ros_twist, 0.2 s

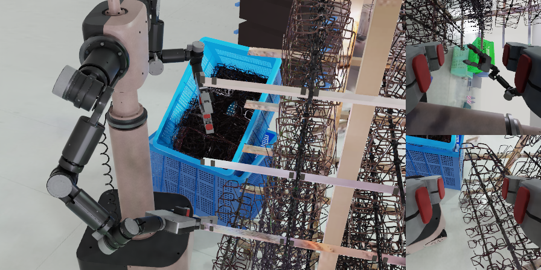R 323 -285 611, 44 71 -55, 89 -44 13, 106. L 318 144 761, 25 -94 -22, -6 -24 97, 106. Camera 448 -1503 1821, -8 82 -56, 100 10 0

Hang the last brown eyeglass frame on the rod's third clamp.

finished: true
